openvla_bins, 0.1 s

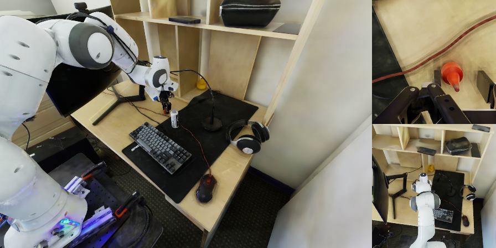R -134 -90 1016, 0 75 66, -50 -57 65, 48. Camera 617, -2 -75 -66

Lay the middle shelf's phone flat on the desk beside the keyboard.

128 120 121 128 128 129 140
